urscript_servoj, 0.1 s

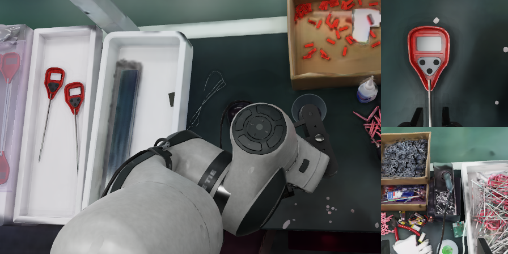R joints -2 -64 -10 -162 -6 128 -5, 353 -369 404, 49 0 -87, -3 -100 -2, 89. L joints -21 14 -3 -151 4 164 44, 379 128 27, -2 1 -100, -95 -31 2, 24. Camera 261 51 985, 20 25 -95, 4 -97 -25
servoj([-0.0340, -1.1106, -0.1794, -2.8318, -0.1051, 2.2327, -0.0931]) # right
rq_move(0) # right
servoj([-0.3672, 0.2456, -0.0569, -2.6318, 0.0643, 2.8539, 0.7630]) # left
rq_move(187) # left

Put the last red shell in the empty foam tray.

servoj([-0.3716, 0.2884, -0.0526, -2.6205, 0.0699, 2.9025, 0.7565]) # left
rq_move(186) # left
